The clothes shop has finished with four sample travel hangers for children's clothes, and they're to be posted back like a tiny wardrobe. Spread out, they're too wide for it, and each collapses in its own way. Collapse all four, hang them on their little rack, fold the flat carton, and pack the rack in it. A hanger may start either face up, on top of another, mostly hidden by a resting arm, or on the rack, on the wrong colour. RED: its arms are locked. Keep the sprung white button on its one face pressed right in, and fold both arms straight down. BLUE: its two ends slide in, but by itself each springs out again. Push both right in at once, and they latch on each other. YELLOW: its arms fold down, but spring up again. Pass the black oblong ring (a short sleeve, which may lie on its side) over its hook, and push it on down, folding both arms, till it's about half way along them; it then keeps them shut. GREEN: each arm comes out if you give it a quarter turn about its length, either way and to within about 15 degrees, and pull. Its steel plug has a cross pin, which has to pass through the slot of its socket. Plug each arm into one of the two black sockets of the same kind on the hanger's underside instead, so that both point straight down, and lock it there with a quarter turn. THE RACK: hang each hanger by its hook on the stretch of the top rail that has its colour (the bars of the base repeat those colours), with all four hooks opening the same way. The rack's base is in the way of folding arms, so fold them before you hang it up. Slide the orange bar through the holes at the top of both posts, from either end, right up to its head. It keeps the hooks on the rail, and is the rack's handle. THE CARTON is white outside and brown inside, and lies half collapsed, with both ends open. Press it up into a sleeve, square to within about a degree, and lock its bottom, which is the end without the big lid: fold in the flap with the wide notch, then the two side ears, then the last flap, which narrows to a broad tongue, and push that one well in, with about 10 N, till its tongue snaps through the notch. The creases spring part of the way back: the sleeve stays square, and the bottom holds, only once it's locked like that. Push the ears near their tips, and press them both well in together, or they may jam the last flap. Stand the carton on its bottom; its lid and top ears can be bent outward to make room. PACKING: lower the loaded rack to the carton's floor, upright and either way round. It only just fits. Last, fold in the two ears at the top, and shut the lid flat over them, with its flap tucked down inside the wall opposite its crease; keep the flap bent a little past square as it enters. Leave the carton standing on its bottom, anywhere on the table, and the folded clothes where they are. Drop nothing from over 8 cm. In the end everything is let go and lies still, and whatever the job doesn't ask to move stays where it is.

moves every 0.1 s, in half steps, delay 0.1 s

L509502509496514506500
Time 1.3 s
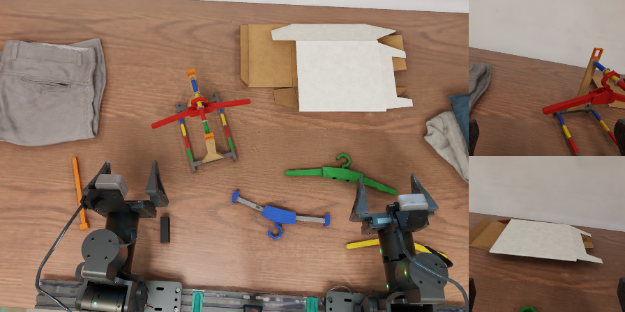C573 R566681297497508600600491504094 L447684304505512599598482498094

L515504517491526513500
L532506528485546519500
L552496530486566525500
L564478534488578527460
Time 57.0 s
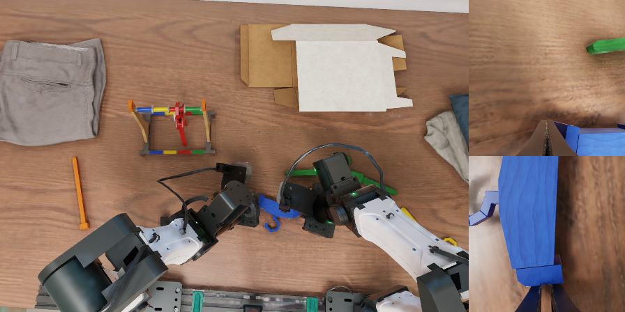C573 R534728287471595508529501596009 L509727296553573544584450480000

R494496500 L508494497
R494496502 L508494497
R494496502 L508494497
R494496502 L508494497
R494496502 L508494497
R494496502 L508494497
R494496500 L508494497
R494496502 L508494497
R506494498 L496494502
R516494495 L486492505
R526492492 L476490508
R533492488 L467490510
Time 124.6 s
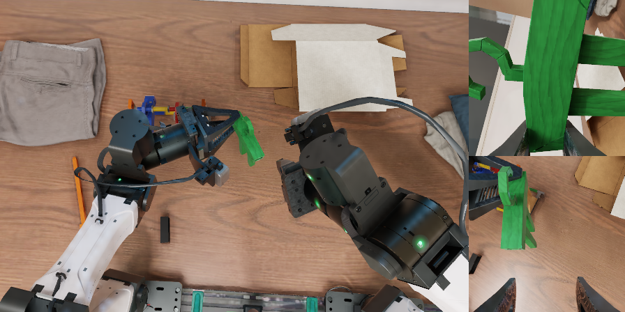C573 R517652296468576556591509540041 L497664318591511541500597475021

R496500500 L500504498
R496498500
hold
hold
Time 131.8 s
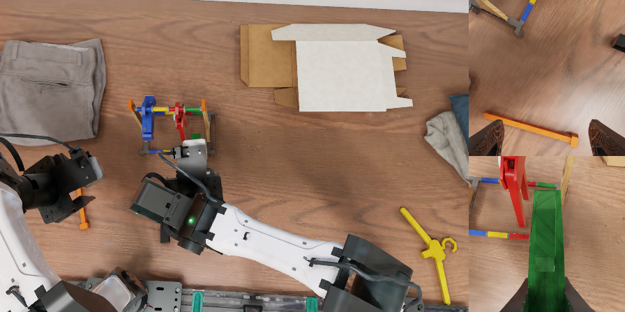C573 R477699307500571570600495505021 L422690294530592526549509413059

R491474511515512507490 L447506482469476514500
R491472509514508505490 L467496490485486511500
R490476507512506505490 L484488495495492508500
R492480505510504501490 L488486499498494506500
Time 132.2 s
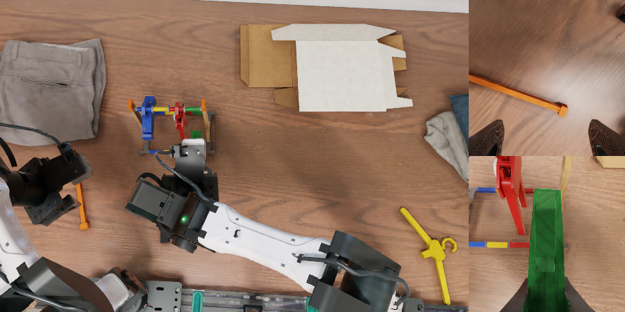C573 R476698308502569573600497500021 L415694291523596514558498418059

R492486503508502501490 L492484503
R496492502 L492484503
L494486502
L498492502
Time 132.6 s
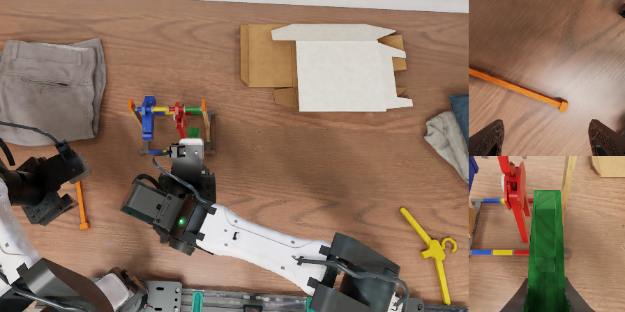C573 R475696309502566576600499499021 L414693291522597514559498420059

R500504500 L498494500
R498504500
R500504498
hold
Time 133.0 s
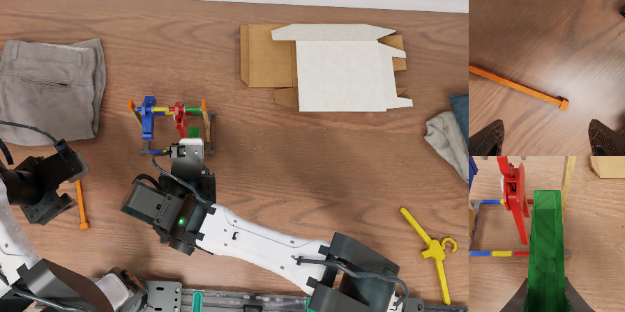C573 R475696309502565576600498498021 L414692291521597514560498420059

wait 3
R498504524
R497504550500498502490
R499504544
R505504550
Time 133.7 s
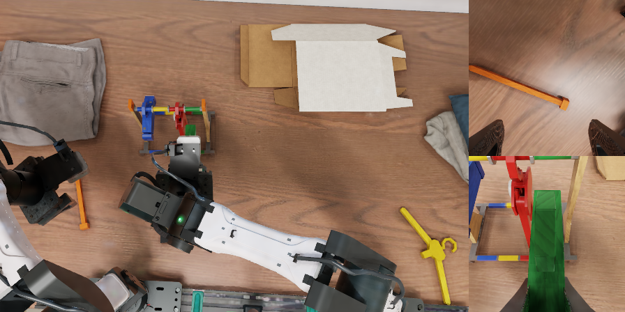C573 R473697311500564577600501499020 L414692291521597514560499420059

R499500550
R495502550
R499504546
R501502540
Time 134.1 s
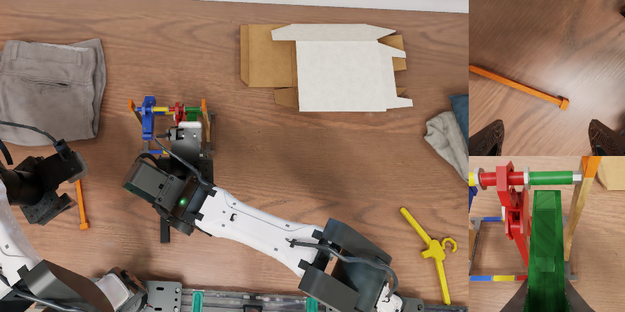C573 R474697318501564577600500498020 L414692291521597514560499420059

R500500534
R500500530
R500500528
R500500522
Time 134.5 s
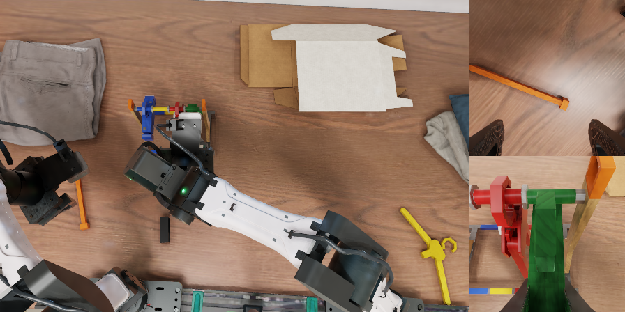C573 R473697323501564577600500499020 L414692291521597514560499420059

R502504522
R502506522
R502506522
R501504518
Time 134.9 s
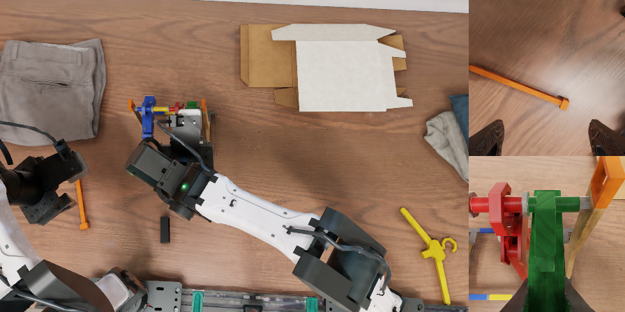C573 R473698324501564577600499499020 L414692291521597514560499420059

R501500514
R499498512
R501498512
R501498512
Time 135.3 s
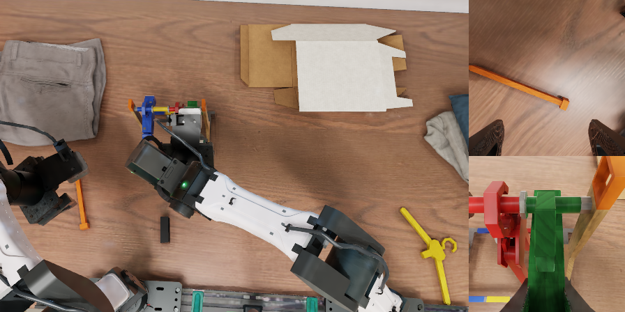C573 R473699325501565576600499499020 L414692291521597514560499420059

R501498510
R500500506
hold
hold
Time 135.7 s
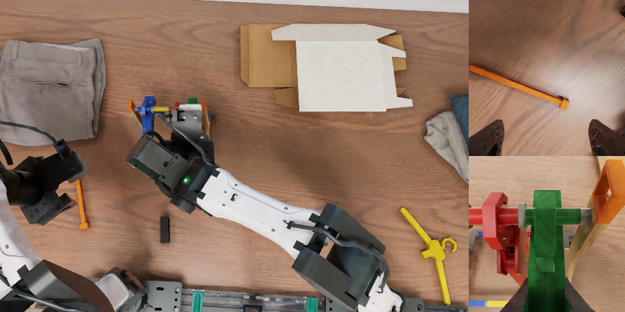C573 R473698326500565576600500500020 L414692291521597514560499420059

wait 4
R504500502
R508502505
R509504507
R509508507
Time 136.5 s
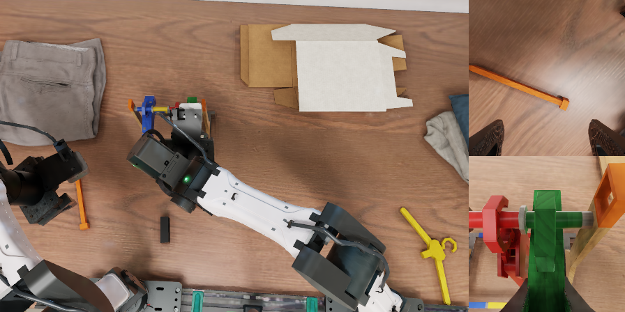C573 R473698327500565576600501500020 L414692291521597514560499420059

R506512504
R504516504
R504518506
R505520508
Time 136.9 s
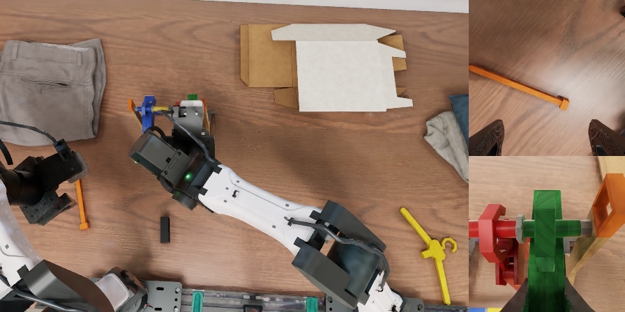C573 R474698329499565576600501500020 L414692291521597514560499420059

R507518508
R505516508
R502516504
R502518500
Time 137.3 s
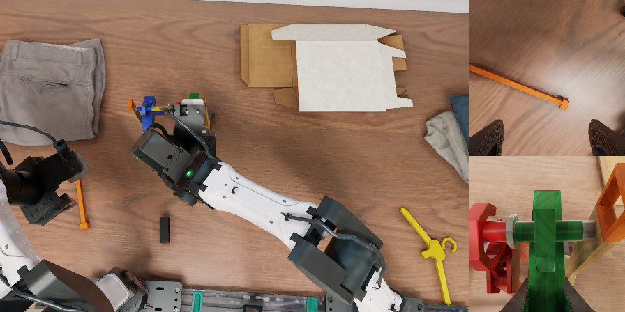C573 R474701330500565576600501500020 L414692291521597514560499420059

R504518498
R506516496
R508514493
R508514493
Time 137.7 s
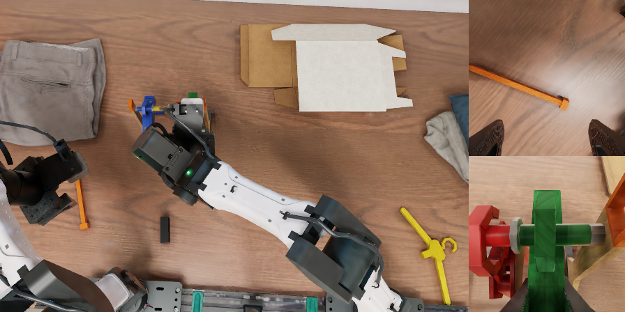C573 R473701331499564576600501500020 L414692291521597514560499420059

R508516493
R508514493
R508512493
R504508496
R502504498
hold
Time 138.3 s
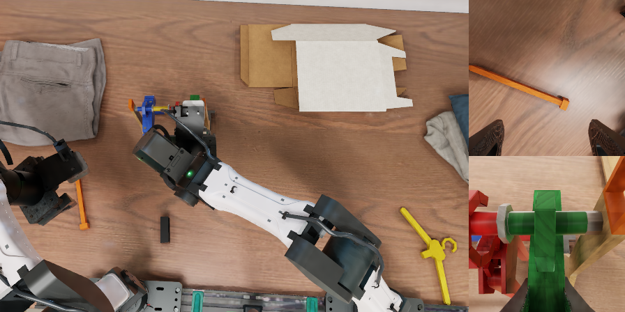C573 R474703330500565576600500500020 L414692291521597514560499420059

hold
R500500498500500500514
R500500500500500500509
R500500498500500500507
hold
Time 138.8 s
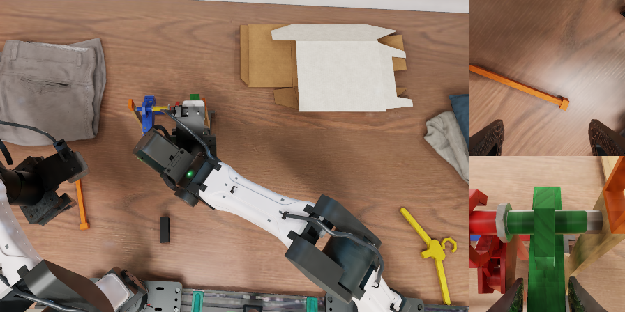C573 R474703330500565576600500500030 L414692291521597514560499420059

hold
hold
hold
R499486484
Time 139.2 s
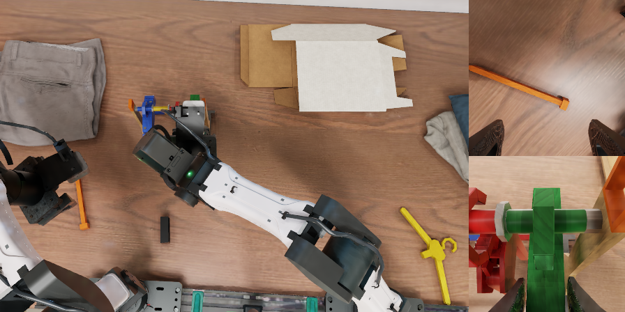C573 R474703330500565576600500500029 L414692291521597514560499420059

R500472466
R503458456
R496436448504502506500
R492414448509504511500
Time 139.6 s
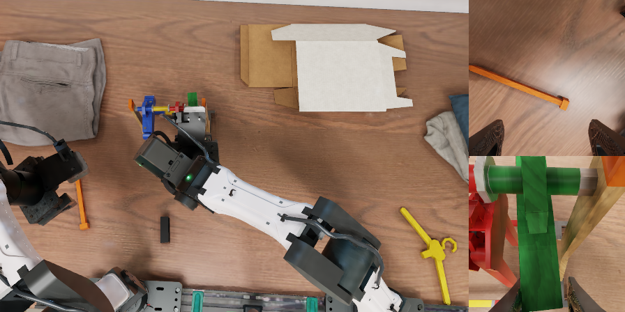C573 R476705326503568573600495501029 L414692291521597514560499420059

R495406450511504513500
R497408452511506513500
R499414452509506511500
R547440455499498508527 L541522489493512515521
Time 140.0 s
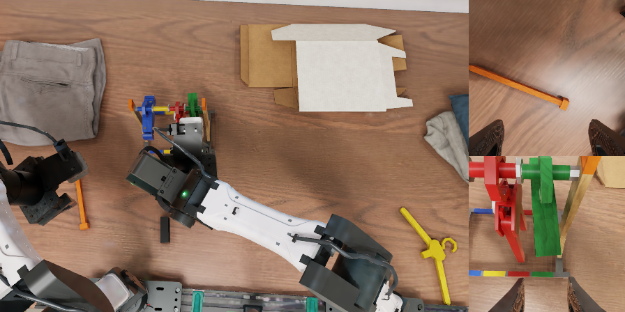C573 R476698318503568573600495501029 L414692291521597514560499420059

R591458458490492507527 L581542476486524531521
R625474455482486505512 L610562460479532542510
R634486461476482502500 L605572451473526548500
R633498459474478500500 L595576447474520554500
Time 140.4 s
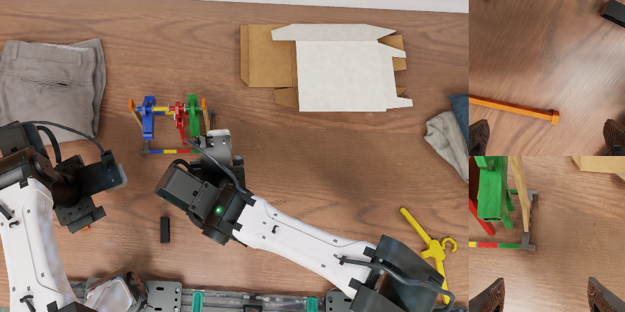C573 R492695309502573568600494504056 L429696288509599508542504409079

R627506455472474498500 L589576448476516558500
R623508451472470498500 L583572452480512562500
R621510452470470498500 L581570458484510563500
R625514447470468496500 L568566467490506559500
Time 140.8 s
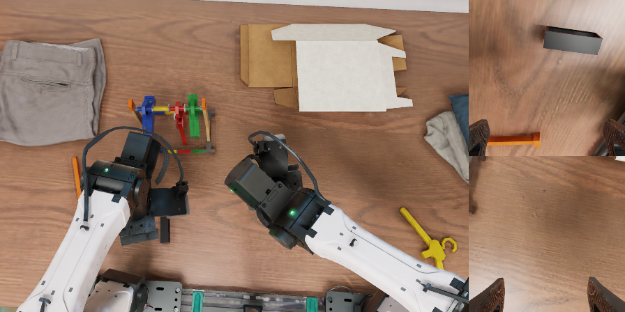C573 R517698303500583556599492512056 L449706281484599496517499401079

R623516447470466496500 L556558472496504552500
R621518448470464496500 L527536486504496536500
R617518450470462498500 L508518501510492521500
R615518450472460500500 L499504514513492511500
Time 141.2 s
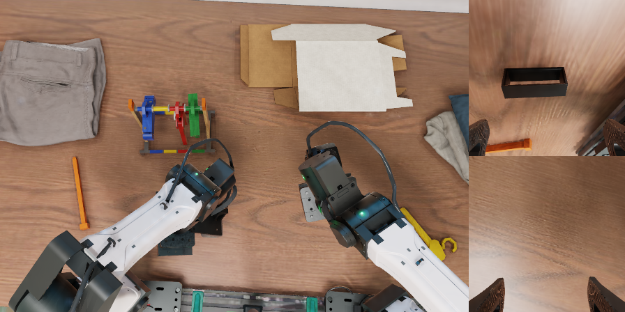C573 R543702295501592540597490520056 L459714275462592490510494401079

R613518450472456500500 L499504514511496507500
R611518452474454500500 L499504510507498508500
R611518454476452500500 L499504510507500508500
R613518456476450500500 L499504508504500506500
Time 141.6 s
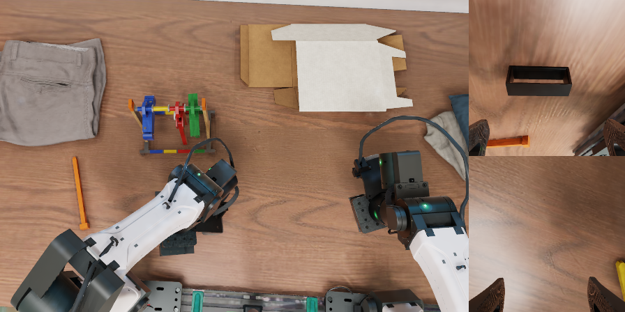C573 R567707287501598522595493529056 L459714276460591492513497401079

R615522458476450500500 L498502506
R606514469480452499500
R599502481488454497500
R592498490492458497500
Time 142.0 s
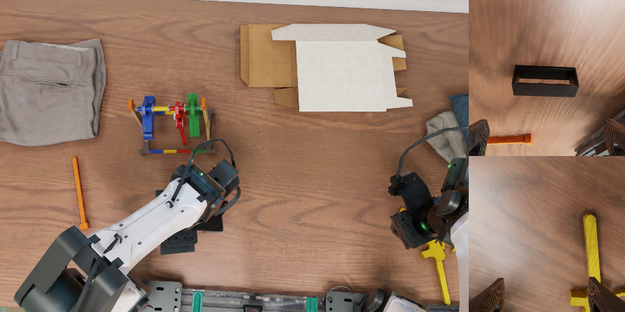C573 R587713278498600503591500542056 L459715277459591494513499401079

R591498488489464493500
R562494496494472494500
R534488504500480494500
R517484511504488496500
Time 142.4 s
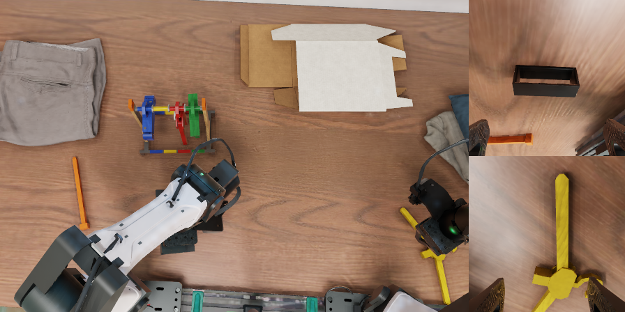C573 R598715274498600496584504554056 L459715277459591494513499401079

R513484511504494496500
R513484513506496496500
R513484511506498498500
R509488509
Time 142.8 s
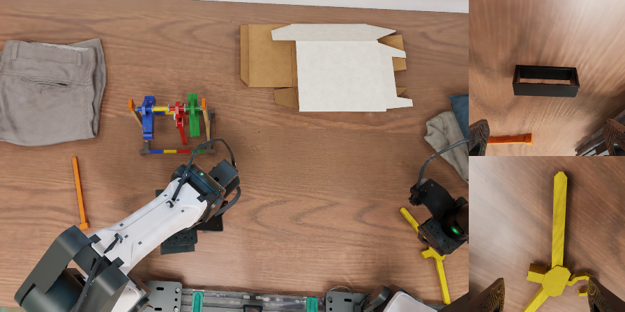C573 R599714275499600496582503557056 L459715277459591494513499401079

R504492506
R500496504
R498498502
hold
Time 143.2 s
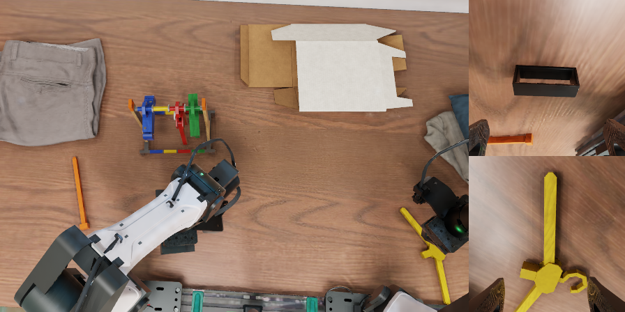C573 R600713276500600498582501558056 L459715277459591494513499401079

hold
hold
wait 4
R486514523500502498472 L496522500500506500500
R473530544500502498472 L492544501500512498500
